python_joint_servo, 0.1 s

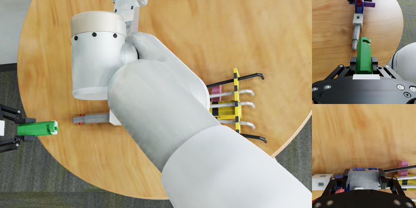R joints 70 0 -83 -45 130 44 -61, 531 5 53, 19 1 -98, 8 -100 0, 47. L joints -70 49 114 -52 -64 -28 -58, 459 239 65, 12 -78 -61, -99 -16 0, 22. Camera 309 -208 715, 28 31 -91, 10 -95 -29
right.servo_j([1.222, -0.002, -1.447, -0.786, 2.275, 0.775, -1.068])
right.gripper.move(0.047)
left.servo_j([-1.226, 0.856, 1.996, -0.911, -1.125, -0.491, -1.005])
left.gripper.move(0.022)

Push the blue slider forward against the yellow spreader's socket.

right.servo_j([1.222, 0.016, -1.441, -0.816, 2.279, 0.773, -1.055])
right.gripper.move(0.002)
left.gripper.move(0.000)
